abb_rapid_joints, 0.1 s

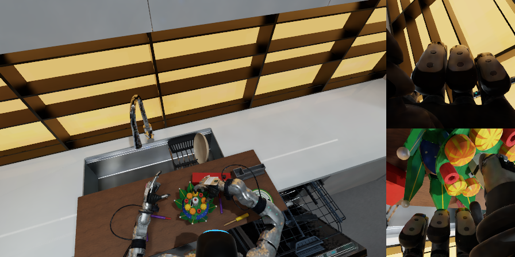R joints -68 -44 40 -14 9 15 50, 267 31 166, -44 40 -81, -60 -80 -7, 48, tips 9 -75 148, 7 -137 145, 12 -90 92, 28 -90 92, 44 -95 87. L joints 3 47 2 1 -15 -28 2, 325 204 148, 45 -88 -16, 77 30 56, 91, tips -19 57 138, -21 174 125, 0 97 84, 14 99 85, 28 102 82. Camera -56 61 1038, 63 1 -78, 1 -100 -1
T_ROB_R: MoveAbsJ [-67.8,-44.4,39.9,-13.5,8.6,15.2,49.6], vmax, fine, tool0;
T_ROB_R: g_MoveTo 48.2;
T_ROB_R: Set_thumb [8.6,-75.5,147.6];
T_ROB_R: Set_index [7.3,-136.8,145.2];
T_ROB_R: Set_middle [11.7,-90.4,92.2];
T_ROB_R: Set_ring [28.1,-90.2,92.3];
T_ROB_R: Set_little [43.8,-94.5,87.3];
T_ROB_L: MoveAbsJ [2.5,47.2,2.1,0.6,-14.5,-28.2,2.0], vmax, fine, tool0;
T_ROB_L: g_MoveTo 91.0;
T_ROB_L: Set_thumb [-18.7,56.8,138.1];
T_ROB_L: Set_index [-21.3,174.5,125.5];
T_ROB_L: Set_middle [0.2,97.0,84.1];
T_ROB_L: Set_ring [13.6,98.6,84.7];
T_ROB_L: Set_little [28.4,101.7,81.8];

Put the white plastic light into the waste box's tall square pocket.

T_ROB_R: MoveAbsJ [-71.8,-41.5,41.5,-9.4,8.6,15.1,52.2], vmax, fine, tool0;
T_ROB_R: g_MoveTo 45.9;
T_ROB_R: Set_thumb [8.3,-74.6,147.8];
